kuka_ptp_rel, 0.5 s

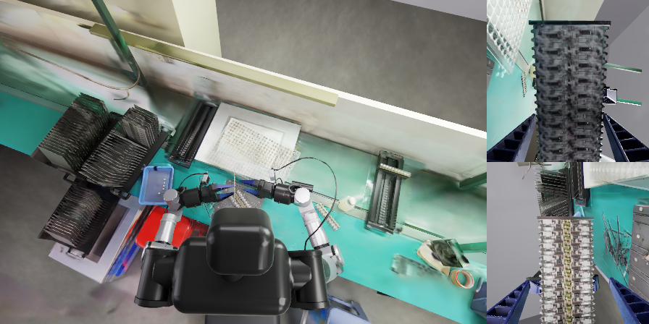R joints -13 -29 13 -92 -104 57 -79, 369 -24 179, 34 91 -24, -17 -19 -97, 86. L joints -14 20 -5 -70 116 75 97, 349 30 175, 26 -96 1, 19 6 98, 74. Camera 20 -39 1330, 38 1 -93, 1 -100 -1

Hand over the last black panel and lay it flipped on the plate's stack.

R: PTP_REL {A1 0.72, A2 2.20, A3 -0.59, A4 1.44, A5 -1.81, A6 -0.30, A7 -0.92}
R: GRIP(87.1)
L: PTP_REL {A1 1.19, A2 -2.38, A3 0.22, A4 -0.04, A5 1.29, A6 -0.87, A7 -0.19}
L: GRIP(33.9)
